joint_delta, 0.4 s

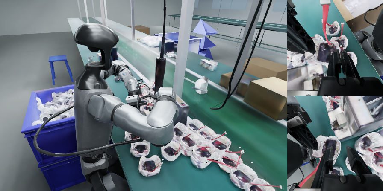R joints -77 -79 55 -31 93 57 16, 218 -67 139, 9 57 -82, 91 -37 -16, 31. L joints -83 62 -72 -48 -57 40 -22, 146 -33 123, -12 -69 -71, -91 36 -19, 4. Camera -50 -572 583, 34 80 -50, 92 -39 0

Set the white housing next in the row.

R511516508501497492480501 L500500500500500500500496
